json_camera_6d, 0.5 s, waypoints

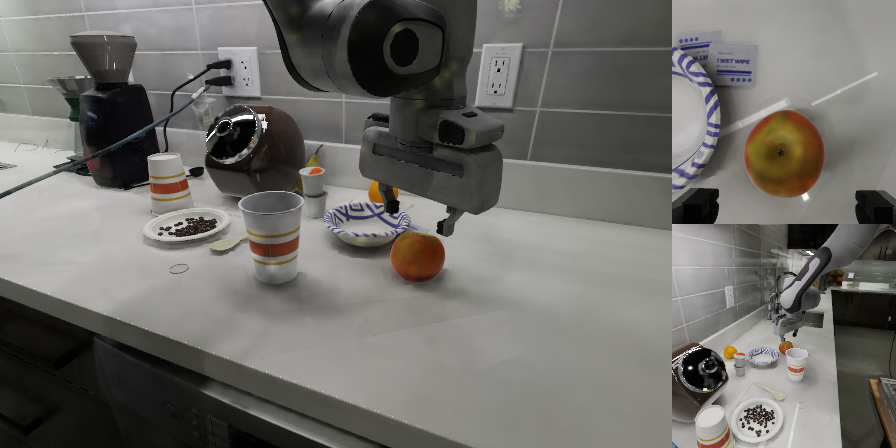R 110 -12 517, 1 90 43, 65 32 -69, 78. Camera 296, 0 -91 -41
{"arm": {"position": [0.110, -0.012, 0.517], "rotation": [0.763, -0.284, 0.580, 0.646, 0.324, -0.691], "gripper": 0.078}}

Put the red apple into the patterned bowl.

{"arm": {"position": [0.120, 0.033, 0.550], "rotation": [0.818, -0.238, 0.524, 0.575, 0.326, -0.750], "gripper": 0.078}}
